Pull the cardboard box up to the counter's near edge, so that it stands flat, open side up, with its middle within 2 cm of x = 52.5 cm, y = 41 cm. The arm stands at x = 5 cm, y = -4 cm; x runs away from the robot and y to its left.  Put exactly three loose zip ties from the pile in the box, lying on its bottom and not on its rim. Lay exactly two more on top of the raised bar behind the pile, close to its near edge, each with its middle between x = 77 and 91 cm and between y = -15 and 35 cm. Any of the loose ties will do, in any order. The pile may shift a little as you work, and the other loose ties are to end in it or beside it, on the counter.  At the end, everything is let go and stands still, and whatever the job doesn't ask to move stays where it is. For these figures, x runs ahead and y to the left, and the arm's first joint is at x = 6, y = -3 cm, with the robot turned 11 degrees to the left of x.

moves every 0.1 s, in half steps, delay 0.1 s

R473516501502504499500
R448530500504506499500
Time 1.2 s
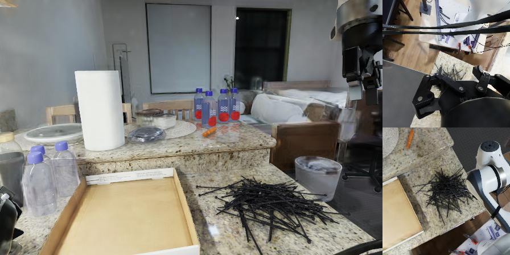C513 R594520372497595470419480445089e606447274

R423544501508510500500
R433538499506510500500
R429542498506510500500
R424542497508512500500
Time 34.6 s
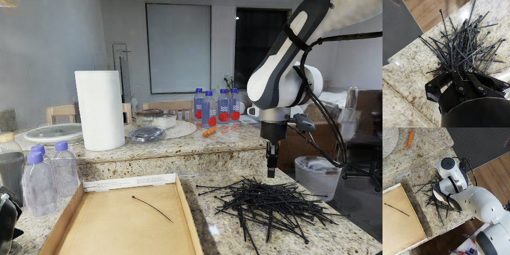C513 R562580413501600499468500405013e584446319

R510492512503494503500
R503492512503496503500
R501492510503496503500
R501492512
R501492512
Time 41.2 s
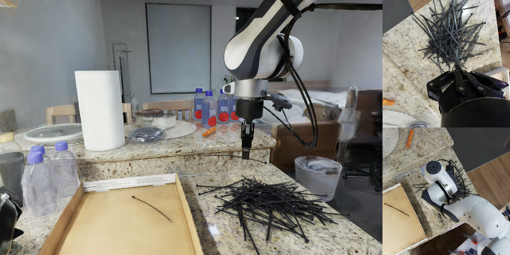C513 R538562407497600500474499403003e585444308

R500480508500504492497
R502482508500504492498
R500482508502504493497
R498482509503504495497
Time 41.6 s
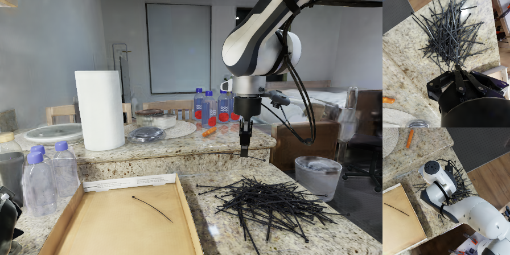C513 R538560407498600499474499403003e585444308

R495488506
R494494502
R496498499
hold
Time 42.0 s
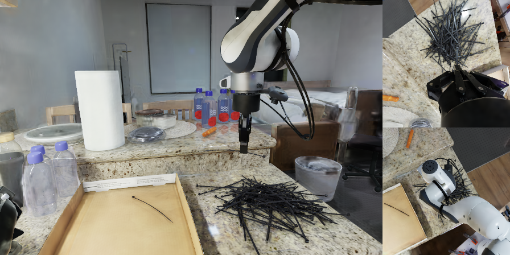C513 R538558408500600501472500404003e585444308

hold
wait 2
R475510484
R449518469
R429526456
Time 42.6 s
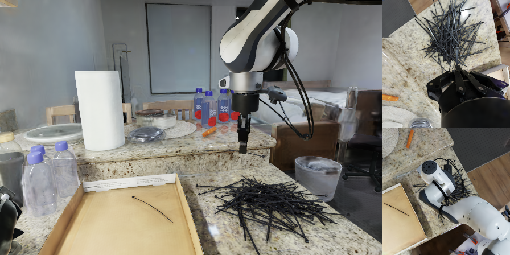C513 R536558407500600500472500404003e584444308

R436526460
R436530460501500504497
R436530464
R428534460504502505498
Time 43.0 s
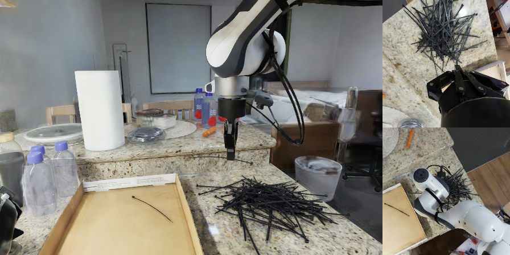C513 R526561401501600499473500404003e582444308

R438528466502502506498
R433530463502502508498
R431530464502502508498
R423532458502502508497
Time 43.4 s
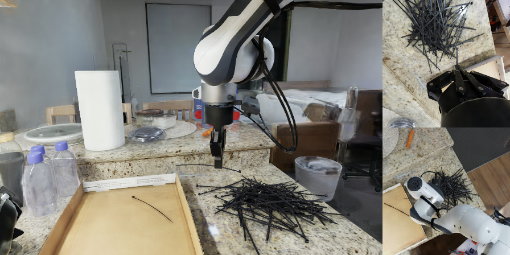C513 R517564395500600500473500404003e580444309

R436528464502502508498
R431530462502502508498
R429530462502502508498
R423532458502502508498
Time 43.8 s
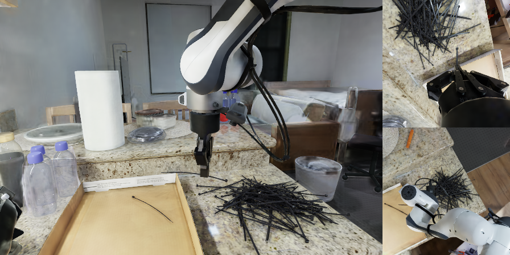C513 R507567389499600501473500404003e577445310

R436528464502502506498
R432528466502502506498
R428528469502502506498
R420530467502502506498
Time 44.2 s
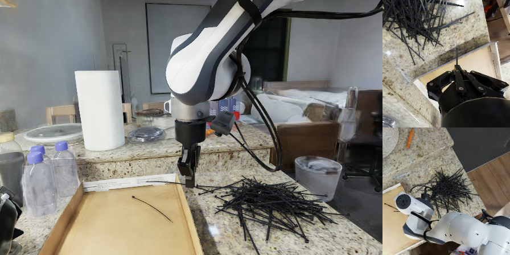C513 R497571382497600501473500404003e574446311

R432526474
R433538476
R433548478
R431556478
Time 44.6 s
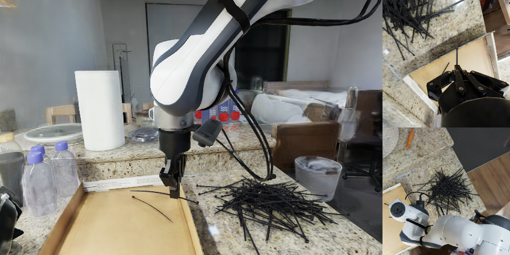C513 R487575376497600501473500404003e570447313

R441552484
R458556491
R473554501
R483552507
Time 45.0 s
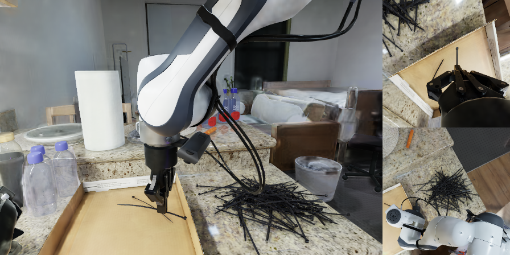C513 R480582372497600501473500404003e565450317

R486548508
R488540508
R488532508
R488528508
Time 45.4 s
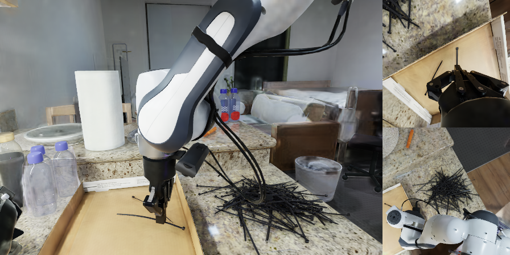C513 R480589371497600501473500404003e562452320

R490524507
R490524507
R492524509
R492520509
